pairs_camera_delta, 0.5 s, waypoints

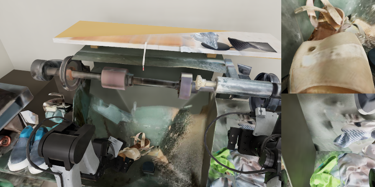R 337 135 579, 13 -7 99, 98 12 -12, 98. L -80 304 866, 54 11 83, 81 20 -56, 93. Camera 776, 1 -78 -62

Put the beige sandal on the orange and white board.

R: position x=+0 y=+0 z=+0 | L: position x=-16 y=-110 z=-179 rotation rx=+13.8 ry=+14.3 rz=+0.7 grip=-41
